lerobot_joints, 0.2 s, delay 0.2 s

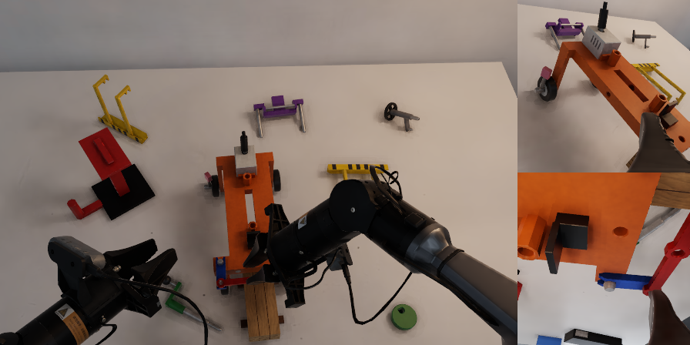R joints 36 97 -76 38 57 97, 262 23 154, -4 58 -82, -98 -16 -6, 19. L joints -1 58 -22 77 -42 -80, 273 156 206, 72 -63 -29, -53 -76 37, 35. Camera 15 26 813, 54 -2 -84, -3 -100 0
{"right_j1.pos": 36.4, "right_j2.pos": 96.6, "right_j3.pos": -75.7, "right_j4.pos": 37.6, "right_j5.pos": 56.7, "right_j6.pos": 97.1, "right_grip.pos": 19, "left_j1.pos": -1.3, "left_j2.pos": 57.6, "left_j3.pos": -21.5, "left_j4.pos": 76.7, "left_j5.pos": -42.4, "left_j6.pos": -80.4, "left_grip.pos": 35}

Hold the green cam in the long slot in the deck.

{"right_j1.pos": 35.0, "right_j2.pos": 91.7, "right_j3.pos": -74.0, "right_j4.pos": 32.7, "right_j5.pos": 60.3, "right_j6.pos": 80.6, "right_grip.pos": 19, "left_j1.pos": -1.3, "left_j2.pos": 57.6, "left_j3.pos": -21.5, "left_j4.pos": 76.7, "left_j5.pos": -42.4, "left_j6.pos": -80.4, "left_grip.pos": 35}
